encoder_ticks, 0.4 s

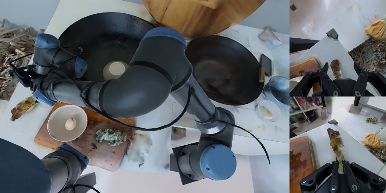R joints -34 -141 -74 -41 125 -65, 439 367 27, -36 51 -78, 82 57 0, 13. L joints -43 -82 -127 -62 89 282, 360 487 127, 0 0 -100, 82 57 0, 87. Camera 82 15 744, 36 -21 -91, -23 -97 13
1656,449,1206,1576,3467,1303,13,1556,1114,597,1348,3059,5252,87

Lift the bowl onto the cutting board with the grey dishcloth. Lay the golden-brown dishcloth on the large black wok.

1657,449,1206,1572,3461,1304,62,1574,1156,655,1250,3059,5270,88
